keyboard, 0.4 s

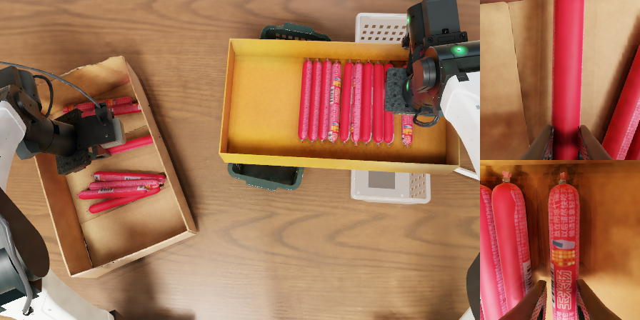R 211 760 266, 2 98 19, 100 -1 -9, 21. L -331 831 208, 36 93 4, 25 -6 -97, 17. Camera 875, -9 97 22, 100 9 0

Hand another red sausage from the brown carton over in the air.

R> a3 r3 i1 x1 L> d7 r45 s1 k2 q4 l3 x7
